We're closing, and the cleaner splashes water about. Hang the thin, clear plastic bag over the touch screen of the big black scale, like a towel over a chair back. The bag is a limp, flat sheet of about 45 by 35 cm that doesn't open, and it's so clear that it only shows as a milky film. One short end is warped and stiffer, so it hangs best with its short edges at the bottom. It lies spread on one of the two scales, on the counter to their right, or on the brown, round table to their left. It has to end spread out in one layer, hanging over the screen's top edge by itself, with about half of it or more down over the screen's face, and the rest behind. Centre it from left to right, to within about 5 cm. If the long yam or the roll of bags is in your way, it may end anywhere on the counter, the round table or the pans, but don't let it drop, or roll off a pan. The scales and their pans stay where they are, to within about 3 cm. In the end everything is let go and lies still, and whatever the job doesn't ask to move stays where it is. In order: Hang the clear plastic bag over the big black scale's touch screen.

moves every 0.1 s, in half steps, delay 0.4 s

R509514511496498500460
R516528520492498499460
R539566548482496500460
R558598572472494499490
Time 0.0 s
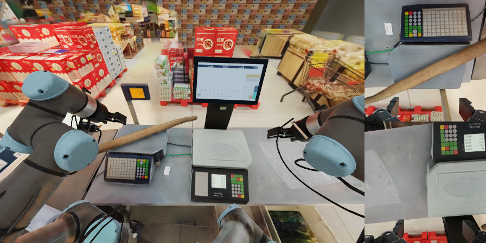C543 R602609339503588548401497513087 L424604361508586550401502513087

R574630593464490500460
R585648608458490498477
R590660615456488499489
R591668619456488499489
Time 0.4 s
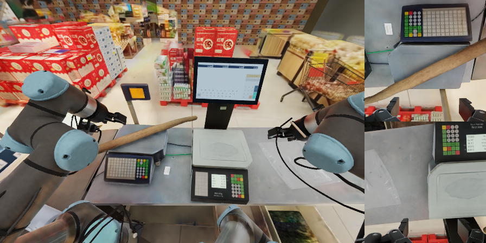C543 R605612342503589545401497512068 L424604361508586550401502513087

R587676618456488499500
R582680614458488498500
R573688607460488498500
R565694600462490500500
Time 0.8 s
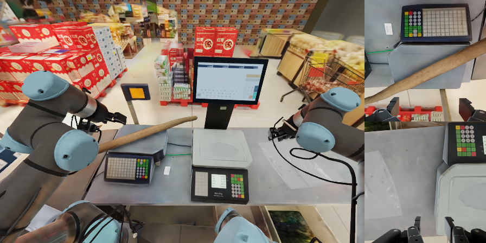C543 R614629354501595530400499508038 L424604361508586550401502513087

R554702593466490500500
R545708586468492499500
R538708578472492501500
R532706573474492501500
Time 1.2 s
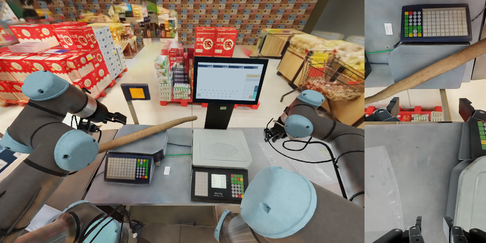C543 R625650367501599512400500503036 L424604361508586550401502513087

R524672560478494500500
R519640546482496500500
R513592531488496499500
R508556517494498501500
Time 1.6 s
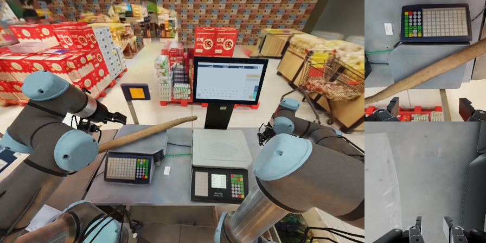C543 R630675378500600498400500499036 L424604361508586550401502513087

R505530510
R503516506
R502508504
R500504502
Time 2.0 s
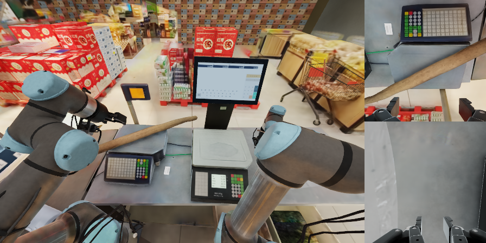C543 R633692384500600490400500497036 L424604361508586550401502513087

hold
hold
hold
hold
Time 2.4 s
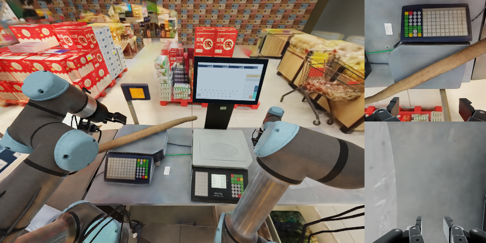C543 R633695385500599490400500497036 L424604361508586550401502513087

R512502497
R523506492
R552514483500496500500
R576522474
R591532468498494500500
R599538466498494500500
R591544467
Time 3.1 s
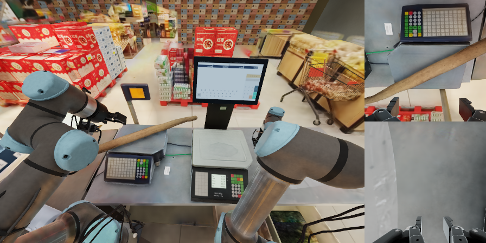C543 R634695385500599490400500496036 L424604361508586550401502513087

R582546472
R562538480
R545532483
R527522489
